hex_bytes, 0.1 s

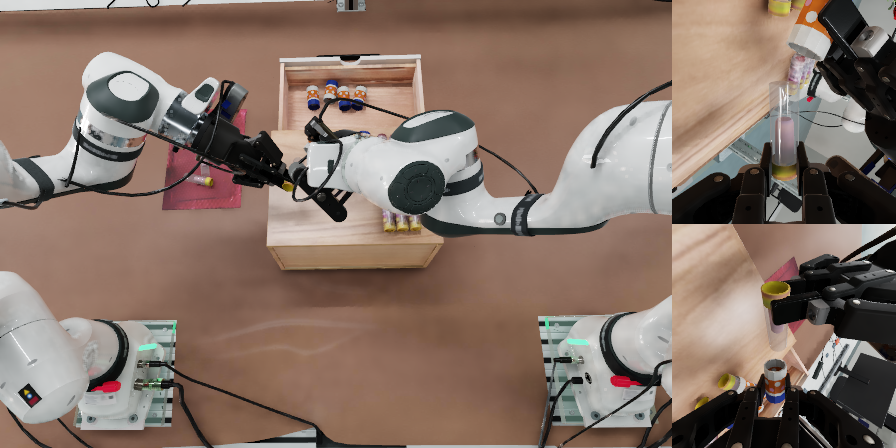R -53 756 419, -41 72 56, -61 -67 41, 28. L -108 738 331, 83 43 -36, 51 -83 20, 21. Camera 1046, -3 95 32, 100 3 0

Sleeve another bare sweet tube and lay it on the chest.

800800800800800800FFF82580F808800800800FFD
